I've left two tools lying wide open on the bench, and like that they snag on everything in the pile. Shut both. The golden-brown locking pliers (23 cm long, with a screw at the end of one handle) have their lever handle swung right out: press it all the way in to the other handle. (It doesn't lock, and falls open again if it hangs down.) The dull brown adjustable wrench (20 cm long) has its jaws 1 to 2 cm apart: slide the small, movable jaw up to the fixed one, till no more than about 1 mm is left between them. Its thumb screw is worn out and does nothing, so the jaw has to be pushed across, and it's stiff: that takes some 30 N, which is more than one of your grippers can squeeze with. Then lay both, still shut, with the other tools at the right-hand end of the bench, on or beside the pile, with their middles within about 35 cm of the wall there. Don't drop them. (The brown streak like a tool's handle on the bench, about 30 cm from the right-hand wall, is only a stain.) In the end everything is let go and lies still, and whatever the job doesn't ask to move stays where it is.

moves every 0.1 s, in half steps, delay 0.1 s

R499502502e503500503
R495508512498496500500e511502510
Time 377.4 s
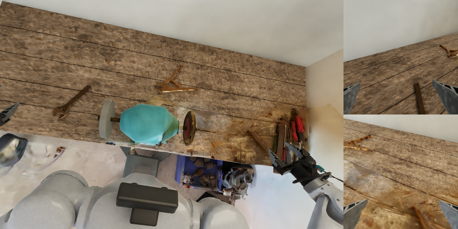C576 R634666253473558577595502532082e598618149 L391666295561528574577499436083e394642184

R488516526496492501500e522504521
R480522542494486501500e534506535
R473530554494482501500e543508547
R463536567492478502500e550510559
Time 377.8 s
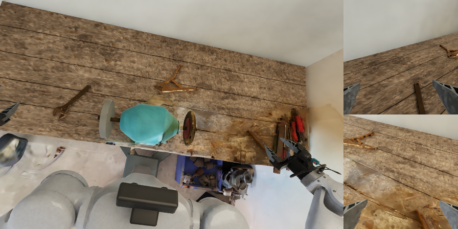C576 R632669259468560573593503537082e602619154 L391666295561528574577499436083e394642184

R453540576490474501500e554510573
R445542584487470499500e555510587
R434546589487466499500e554510598
R425548594487464497500e549510611
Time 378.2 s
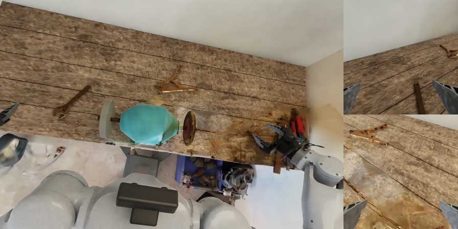C576 R623677273457565562585506553082e612621168 L391666295561528574577499436083e394642184

R415548594486462493500e543508621
R406548594485460491500e533504630
R398548592484458487500e523502639
R391552584484456486500e510500644
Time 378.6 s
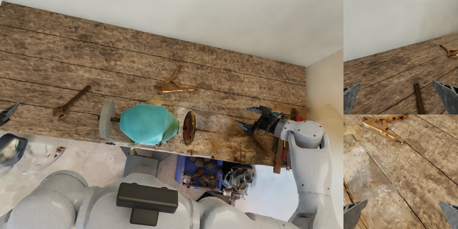C576 R607687291447573543569508571082e619622192 L391666295561528574577499436083e394642184

R384546581485454483500e494496648
R386538579488456478500e480490648
R383534573490456476500e465488645
R386534564491456473500e451486640
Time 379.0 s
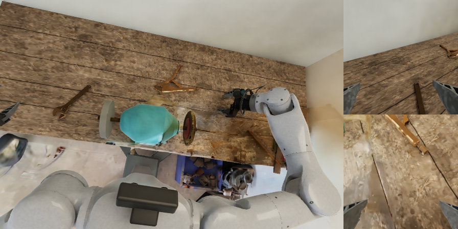C576 R586697306449584519547509588082e618621219 L391666295561528574577499436083e394642184

R385530560493456473500e439484633
R388526553495458472500e428482624
R390522547497458472500e419482612
R397518541501460471500e414482598
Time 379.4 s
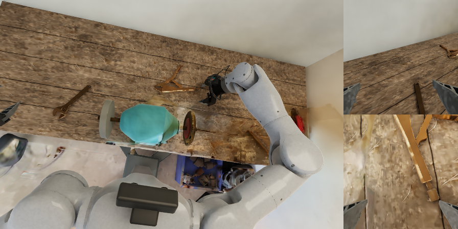C576 R566703317463593502522506597082e606618244 L391666295561528574577499436083e394642184

R402514537503464470500e411482587
R409510533503466472500e410482575
R415506530504468474500e411484562
R423504524506472476500e416486550
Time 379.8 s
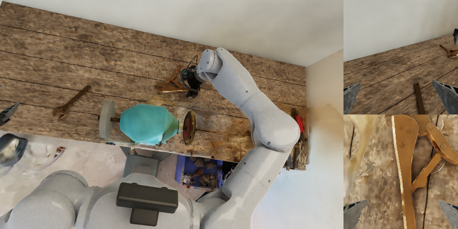C576 R548706324482598497499503600082e590615260 L391666295561528574577499436083e394642184

R431502520507476478500e425488538
R442500517506478482500e433490529
R453500512505482486500e446492522
R467500508503488489500e460494514
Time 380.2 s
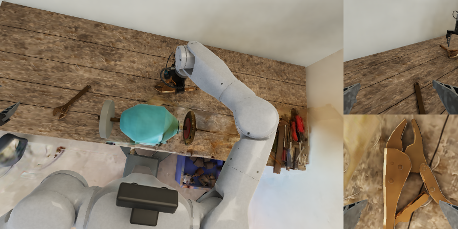C576 R536707327496600499483500599082e576613267 L391666295561528574577499436083e394642184

R479500505502494493500e475498508
R490498502e488498503
hold
hold
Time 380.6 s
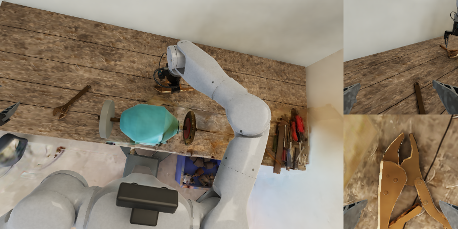C576 R532707328500600500479500598082e572612269 L391666295561528574577499436083e394642184

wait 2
R502504501
R505506503
R505508505
R503510503
R502508501
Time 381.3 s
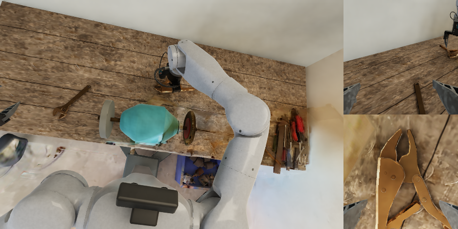C576 R533707329500600500480500598082e572613269 L391666295561528574577499436083e394642184

R502510501
R502510501
R504512501
R505510503
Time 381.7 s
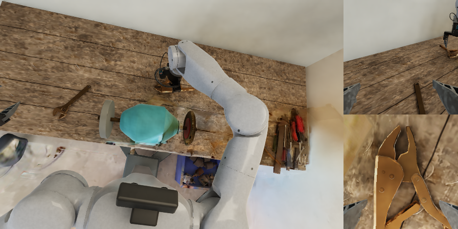C576 R534708330500600500480500598082e571613269 L391666295561528574577499436083e394642184

R502508501
R500510500
R500512500
R502512500
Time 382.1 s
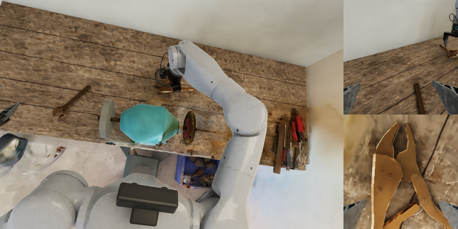C576 R534710330500600500480500598082e571614269 L391666295561528574577499436083e394642184

R502512500
R500510500
R500510500
R500510500
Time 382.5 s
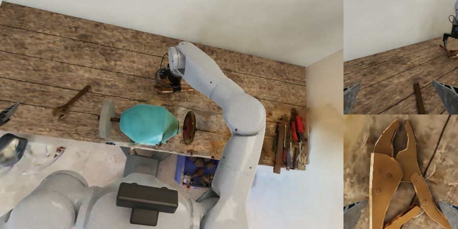C576 R534711330500600500480500598082e571615270 L391666295561528574577499436083e394642184

R500512498
R500510498
R500510498
R500512500
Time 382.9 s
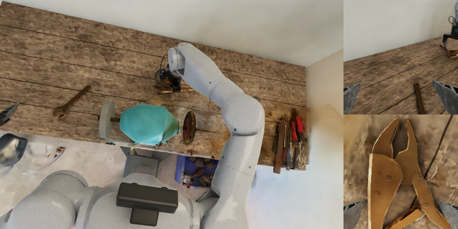C576 R534712330500600500480500598082e571616270 L391666295561528574577499436083e394642184

R500512500
R500512498
R500512498
R500512498
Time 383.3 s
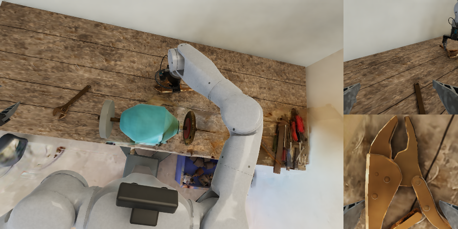C576 R534714330500600500480500598082e570617270 L391666295561528574577499436083e394642184

R500512500
R500500500
R500500500
hold
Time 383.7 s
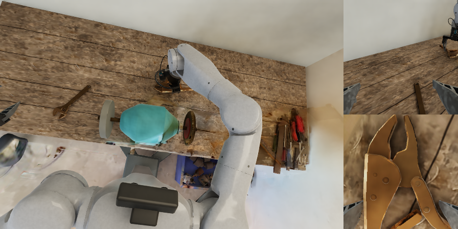C576 R534715331500600500480500598081e570617270 L391666295561528574577499436083e394642184

hold
R500498500
R500496500
R500498500500500500460
R500498500500500500460
R500498500500500500460
R500498500500500500460
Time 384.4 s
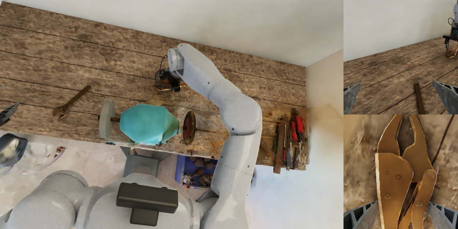C576 R534714330500600500480500598049e570617270 L391666295561528574577499436083e394642184

R500500500500500500460
R500500502500500500460
R500498500500500500460
hold
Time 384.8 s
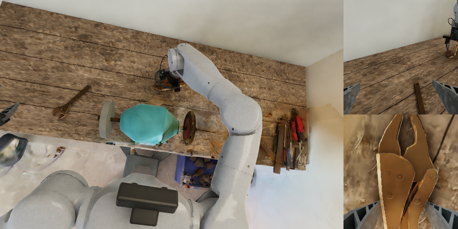C576 R534714330500600500480500598047e570617270 L391666295561528574577499436083e394642184

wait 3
R500484502
R500468502
R500444502
R500430502
R501452504
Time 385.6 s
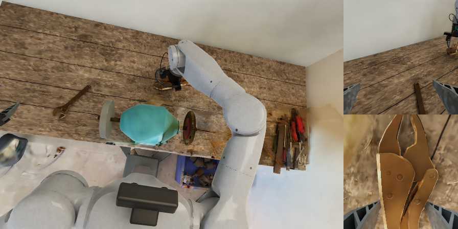C576 R534707330501600499479501598047e571614270 L391666295561528574577499436083e394642184

R501480506
hold
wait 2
R504500499500502500490e504498499
R516502500500508502490e509496496
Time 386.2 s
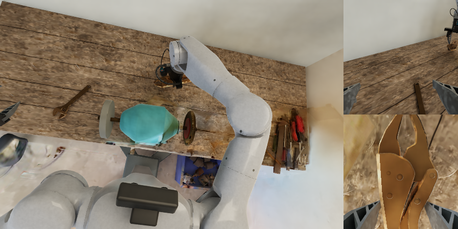C576 R534703330500600500479500598047e572611269 L391666295561528574577499436083e394642184

R533506500499516502490e515492494
R554506503498524500490e520490491
R571508503500532500490e526486487
R589508502500540502490e533482483
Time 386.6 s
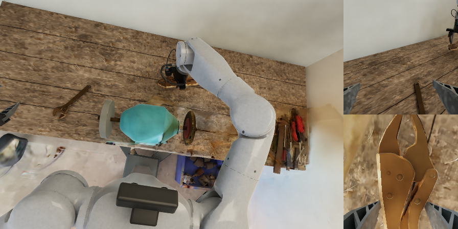C576 R541705330498600499492501600047e574609268 L391666295561528574577499436083e394642184

R605508498499546502490e536482480
R621506496500552500490e540482477
R632506493502556500490e543480473
R643504486502562500490e544480470
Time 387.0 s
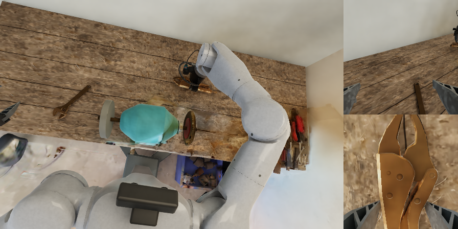C576 R561707329496600499526502596047e581606264 L391666295561528574577499436083e394642184

R653502477500566498490e543480468
R659500470501568498490e544480464
R663500460503570497490e546482461
R664500446501572496490e545482458
